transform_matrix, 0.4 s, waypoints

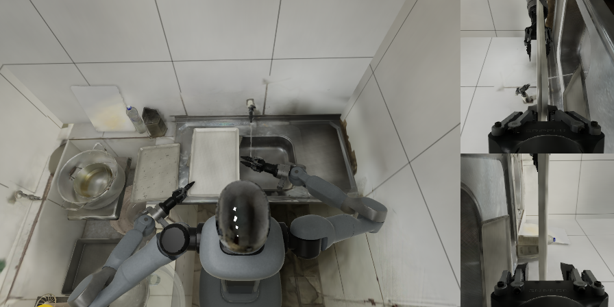R 441 -19 124, 34 94 1, 0 -1 100, 49. L 312 226 123, 69 -72 0, 0 0 -100, 13. Camera -172 15 1266, 50 2 -87, 0 -100 -2
right matrix: -0.942 0.000 0.335 0.441 0.335 -0.006 0.942 -0.019 0.002 1.000 0.006 0.124; gripper: 0.049
left matrix: -0.721 0.000 0.692 0.312 -0.692 -0.001 -0.721 0.226 0.001 -1.000 0.000 0.123; gripper: 0.013

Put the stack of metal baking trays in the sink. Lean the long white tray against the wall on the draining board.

right matrix: -0.939 0.000 0.344 0.458 0.344 -0.005 0.939 0.021 0.001 1.000 0.005 0.123; gripper: 0.036
left matrix: -0.721 0.000 0.693 0.312 -0.693 -0.001 -0.721 0.226 0.001 -1.000 0.001 0.123; gripper: 0.000
